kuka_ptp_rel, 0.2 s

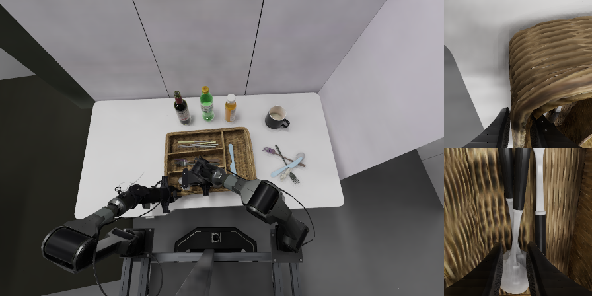R joints 56 123 -83 -2 58 -36, 229 18 42, -2 -3 -100, 100 2 -2, 19. L joints -21 81 -19 -68 28 -52, 175 140 68, 15 -52 -84, 99 7 13, 17. Camera 29 -39 1012, 35 -1 -94, -2 -100 1

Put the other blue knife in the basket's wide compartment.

R: PTP_REL {A1 0.00, A2 -0.74, A3 -0.66, A4 0.03, A5 1.40, A6 -0.04}
R: GRIP(19.7)
L: GRIP(7.5)
